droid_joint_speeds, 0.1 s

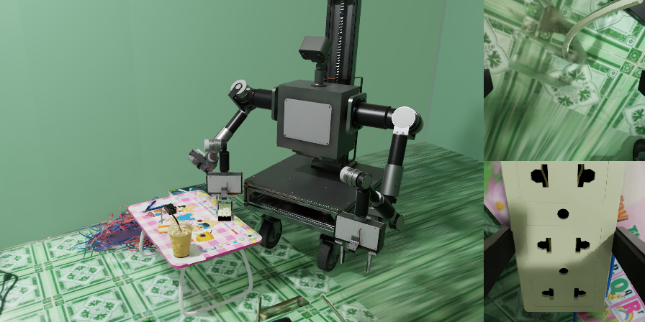R joints 133 -74 -123 -103 43 128 9, 430 -232 37, -1 -1 -100, 59 -80 0, 53. L joints -112 -87 103 -112 -9 130 -17, 545 418 71, 4 0 -100, 0 -100 0, 82. Torso joints 0. Base. Camera 1752 863 882, -75 -57 -34, -60 80 0

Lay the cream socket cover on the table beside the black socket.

[0.37, -0.24, -0.02, 0.12, 0.16, 0.25, -0.24, 0.48, 0.00, 0.00, 0.00, 0.00, 0.00, 0.00, 0.00, 0.00, 0.000, 0.000, 0.000, 0.00]
